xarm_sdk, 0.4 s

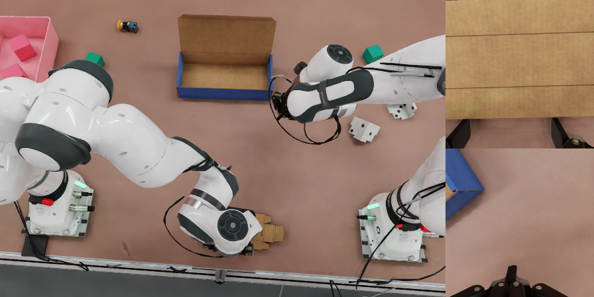R 284 -162 102, 0 26 -97, -48 -85 -22, 0. L -143 -18 5, -1 0 -100, -9 -100 0, 88. Camera -302 3 1166, 39 1 -92, 7 -100 2
right.set_servo_cartesian([283.6, -161.9, 102.4, -167.0, 7.3, -27.9])
right.set_gripper_position(4)
left.set_servo_cartesian([-143.5, -17.6, 5.1, -179.8, 0.4, -5.0])
left.set_gripper_position(846)

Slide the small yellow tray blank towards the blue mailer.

right.set_servo_cartesian([283.6, -162.0, 102.4, -167.0, 7.3, -28.0])
right.set_gripper_position(2)
left.set_servo_cartesian([-147.8, -24.5, 4.5, -180.0, -0.1, -3.7])
left.set_gripper_position(850)
